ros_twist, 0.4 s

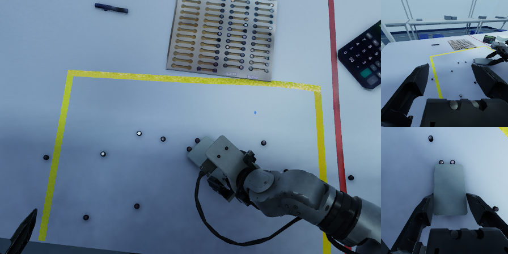R 246 -56 27, 33 37 -87, 74 -67 -1, 62. L 160 280 193, 90 -36 -25, -36 -93 3, 80. Camera 159 2 691, 25 1 -97, 3 -100 -1

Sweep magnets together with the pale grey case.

right_twist: {linear: {x: -0.055, y: -0.057, z: 0.039}, angular: {x: -0.06, y: 0.07, z: 0.00}}
right_gripper: {position: 0.021}
left_twist: {linear: {x: 0.000, y: 0.000, z: 0.000}, angular: {x: 0.00, y: 0.00, z: 0.00}}
left_gripper: {position: 0.080}
